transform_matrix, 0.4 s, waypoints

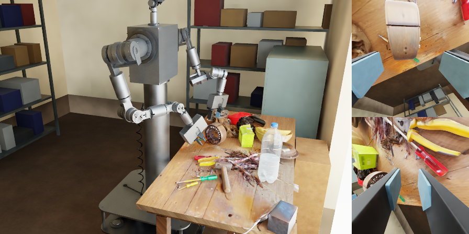R 296 0 120, 31 47 -82, -46 -68 -57, 25. L 302 256 183, -18 -11 -98, -39 -91 17, 82. Base. Camera 740 -1623 879, -33 88 -34, 94 35 0
right matrix: 0.831 -0.460 0.313 0.296 -0.557 -0.685 0.471 0.000 -0.002 -0.565 -0.825 0.120; gripper: 0.025
left matrix: 0.904 -0.388 -0.177 0.302 -0.410 -0.906 -0.106 0.256 -0.120 0.169 -0.978 0.183; gripper: 0.082
base: 0.000 0.000 0.000

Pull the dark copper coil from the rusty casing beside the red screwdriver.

right matrix: 0.831 -0.460 0.314 0.296 -0.557 -0.685 0.471 -0.001 -0.001 -0.566 -0.825 0.120; gripper: 0.026
left matrix: 0.889 -0.420 -0.183 0.314 -0.441 -0.892 -0.098 0.223 -0.122 0.168 -0.978 0.183
base: -0.001 0.020 0.040
